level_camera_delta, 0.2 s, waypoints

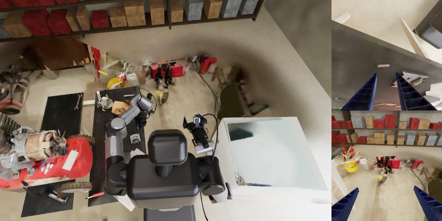R 171 1139 616, -20 25 95, 98 -3 22, 103. L -230 1241 583, -22 96 -17, 59 -1 -81, 37. Camera 1272, -1 86 50, 100 2 0

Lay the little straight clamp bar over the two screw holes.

L496501504500497502502
